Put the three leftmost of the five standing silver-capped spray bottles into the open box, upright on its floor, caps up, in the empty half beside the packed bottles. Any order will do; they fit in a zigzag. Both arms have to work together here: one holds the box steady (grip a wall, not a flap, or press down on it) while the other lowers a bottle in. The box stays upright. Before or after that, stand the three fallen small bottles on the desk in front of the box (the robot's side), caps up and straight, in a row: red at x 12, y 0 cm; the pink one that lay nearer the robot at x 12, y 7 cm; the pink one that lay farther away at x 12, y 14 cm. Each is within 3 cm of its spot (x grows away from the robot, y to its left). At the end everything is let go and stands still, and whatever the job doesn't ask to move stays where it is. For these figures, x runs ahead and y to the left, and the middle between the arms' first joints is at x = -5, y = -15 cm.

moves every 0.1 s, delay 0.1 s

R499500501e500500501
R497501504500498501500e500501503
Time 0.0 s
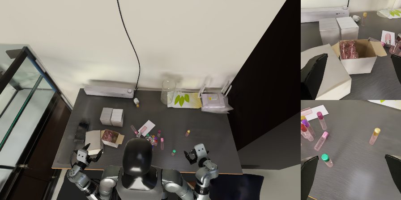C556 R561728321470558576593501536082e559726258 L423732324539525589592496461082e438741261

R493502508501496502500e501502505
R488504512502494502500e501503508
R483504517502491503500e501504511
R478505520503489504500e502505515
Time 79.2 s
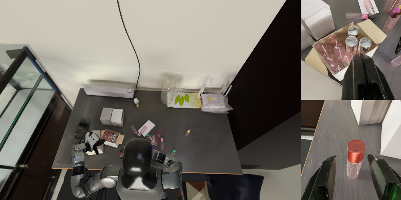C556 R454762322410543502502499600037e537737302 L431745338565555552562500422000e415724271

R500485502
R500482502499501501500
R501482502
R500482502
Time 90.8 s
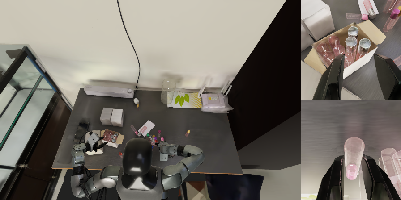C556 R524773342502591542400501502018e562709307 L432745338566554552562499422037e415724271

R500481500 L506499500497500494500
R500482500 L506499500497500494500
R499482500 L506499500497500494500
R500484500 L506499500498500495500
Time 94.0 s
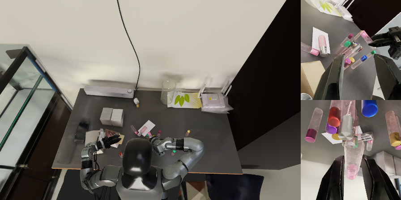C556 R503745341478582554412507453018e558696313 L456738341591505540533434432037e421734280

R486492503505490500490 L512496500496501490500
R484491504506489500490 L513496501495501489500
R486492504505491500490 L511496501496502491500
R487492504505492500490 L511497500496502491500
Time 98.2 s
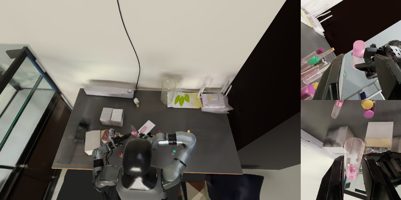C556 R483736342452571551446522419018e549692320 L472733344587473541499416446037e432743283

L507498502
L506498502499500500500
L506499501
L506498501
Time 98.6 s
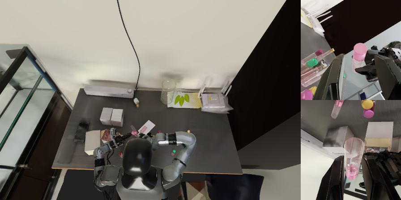C556 R483736342452571551446522419019e549692320 L474733344587473541499415447037e434744284

L505498502
L506498502
L506499501
L506499501
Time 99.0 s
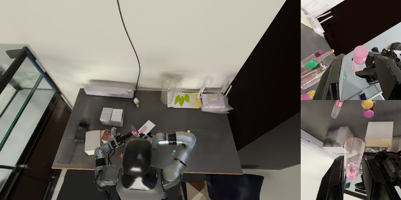C556 R483735342452571551446522419019e549692320 L475732345587473542499415447037e435744285

L506498501
L506498502
L505498501
L504499500
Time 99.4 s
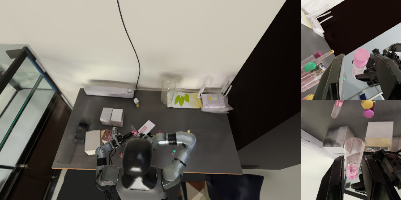C556 R483735342452571551446522419019e549692320 L477732346587473541499416446037e436745286

L502499499
L502499499
hold
hold
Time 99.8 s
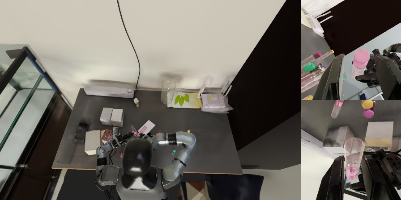C556 R483735342452571551446522419019e549692320 L477731346587473541499415447037e436745286

L501500499500500500472
L500500500500500500472
L500500500500500500484
L500500499500500499493
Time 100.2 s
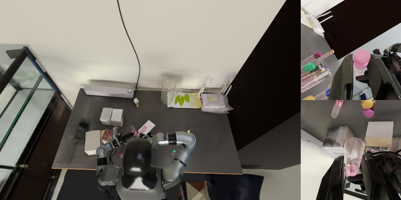C556 R483735342452571551446522419019e549692320 L477732346587474542500415447017e436745286

L500499499500500499493
L500500499500500500493
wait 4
R501500500500500500514
R501500500500500500514
R501500500500500499511
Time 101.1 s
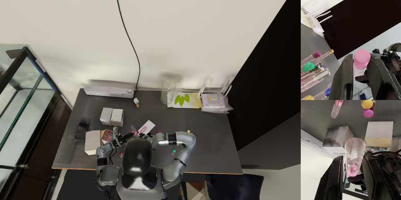C556 R483735342452571551446522419030e549692320 L478731345587473541499416446017e436745286

L499501502
L499501502
L499501502
hold
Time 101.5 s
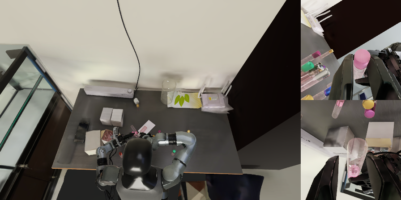C556 R484735342452571551446522419031e549691320 L478731346587473541499415447017e436745286

R501494498 L498503503
R503490495 L497507504
R505486493 L497510504
R503490493 L499508503
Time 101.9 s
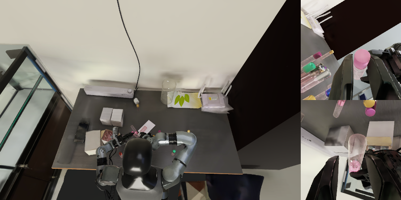C556 R484733341453572551446522419031e550690319 L477733346587473542499415447017e436745286

R503493495 L499505502
R503495496 L499504501
R504495497 L498504500500500502490
R503497497 L498504499500499504490
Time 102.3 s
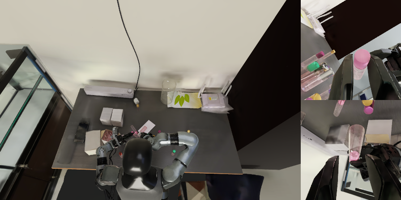C556 R486731340453572551446522419031e551688318 L476734347587473542499415447017e435745286

R502498498 L495504497501498507490
R502498498 L492503495502496509490
R502499498 L489502493503495512490
R501499499 L487501492504495513490
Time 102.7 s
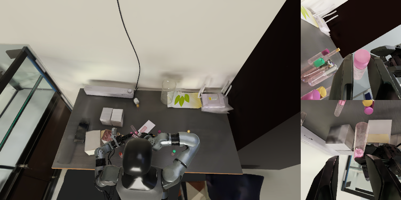C556 R487730340453572551446522419031e552687317 L474736345587481545509416446017e434744283

R501499499 L487499492504495513490
R501499499 L487499491504495513490
R502499499 L487499491503495514490
R502499499 L487499492503496513490
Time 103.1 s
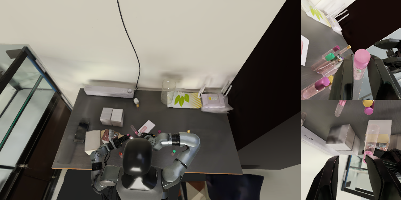C556 R487730340453572551446522419031e552687317 L470736343587491549524420444017e431742279

R502499499 L487499492503495513490
L486500491503495513490
R502500499 L486500491503495513490
R502500499 L486500491504495513490
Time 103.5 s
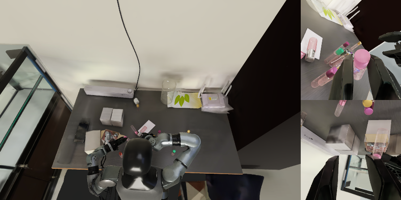C556 R487730339452572551446522419031e553687316 L465736339584504554540428444017e428740273

R503500500 L486501491504494514490
R502500499 L486501493504494514490
R505500499 L484501494503494514490
R506501499 L483501493503494514490
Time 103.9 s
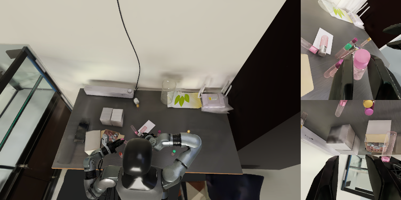C556 R488729339452572551446522419031e554687315 L461736336580513559551435444017e427737268

R508501499 L483502492503494515490
R508501499 L484501492504494515490
R509500499 L484501492504494515490
R508500499 L484501493503494514490
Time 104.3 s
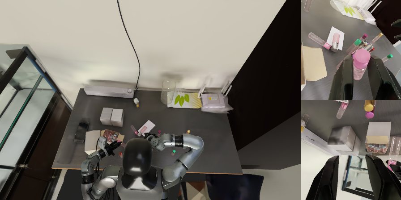C556 R491729339452572551446522419031e556687313 L456737333573524565566448445017e426734263

R508500499e509505493 L483501493503494514490
R508501499e509506493 L482502493503494515490
R508500500 L483502492503494515490
R508498500 L483502492503494515490
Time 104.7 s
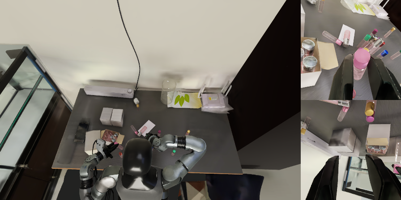C556 R494729339452572551446522419031e559687311 L451737330564532570576460448017e427731257

R509499500 L482502492503493515490
R509501499 L482502492503493515490
R508501499 L482501492503494515490
R508501499 L481501492503494515490
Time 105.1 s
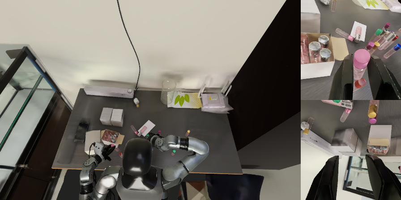C556 R497729338452572551446522419031e561687308 L446737327554538575584474452017e429728252

R508500499 L482502492503494515490e508485481
R510501499 L483503492502494514490e508485482
R511501499 L486502494502495513490
R513500500 L488503495502495512490
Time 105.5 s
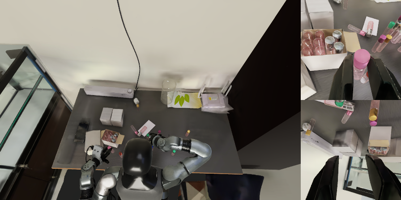C556 R500729338452572551446522419031e564686304 L442738325544543579589488457017e432725246

R512500499 L489505495502495512490
R512500499 L490509494501497509490
R512500499 L494509495500499507490
R511500499 L496513496500500504490e505494494
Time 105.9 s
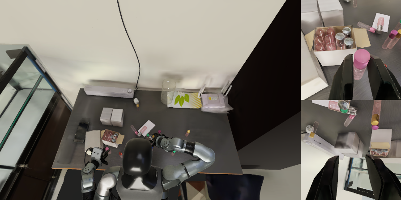C556 R504728338452572551446522419031e566685299 L439739324537544582592497461017e436724244

R509500499 L495517496499499503490e504494495
R507501499 L495519497
R505501500 L495514498
R504501500 L496513497
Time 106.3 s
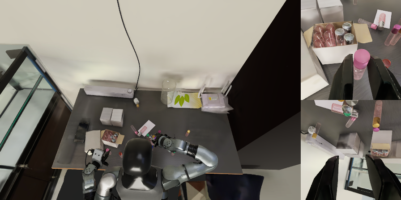C556 R507728338452572551446522419031e568684295 L439743323536544582592499460017e437723242

R503501500 L497513497
R504502500 L497514497e499496498
R503502500 L497514498e498495498
R503502500 L497513497
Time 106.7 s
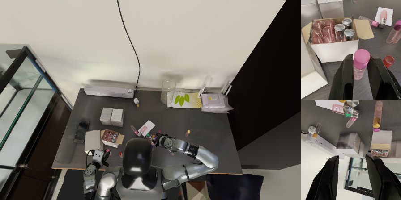C556 R508728338452571551446522419031e568684294 L439747323536544582592499460017e438724242

R502502499 L497512497
R503502500 L497511497
R503502500 L497511497
R503501500 L497510497
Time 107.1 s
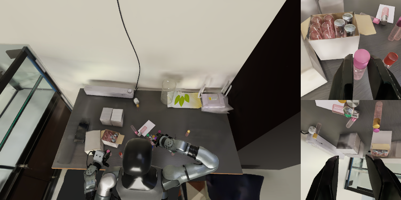C556 R508728337452572551446522418031e568684293 L438750323535544583592499461017e438724242

R502501500 L497509497
L498508497e497495499
R502501500 L498508497e496495499
R502501500 L498508497
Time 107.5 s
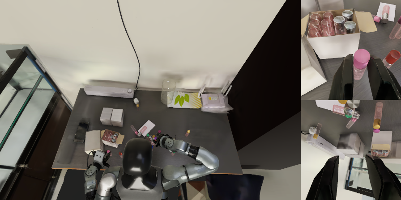C556 R509728337452571551446522419031e568684293 L438752323536544582592500460017e438724242

L497508497
L497509497
R501500500 L498508497
R501500500 L498508497
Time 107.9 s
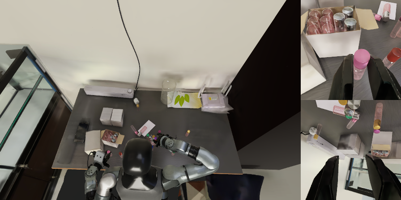C556 R509728337452572551446522419031e568684292 L438753323536544582592499461017e438724243

R502500500 L498508497
L497508497
L498508496
L498506496
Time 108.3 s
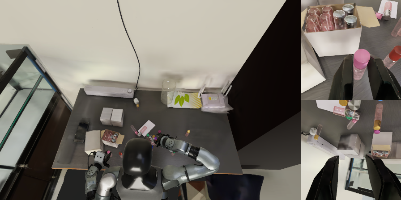C556 R509728337452572551446521419031e568684292 L438755323535544583592499461017e438724243

L498504497e497496499
L498503497
L498504497
L498503496
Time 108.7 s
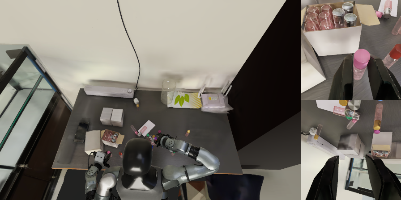C556 R509728337452572551446521419031e568684292 L438755323535545582592500461017e438724243

L498503497
L499502498
hold
hold
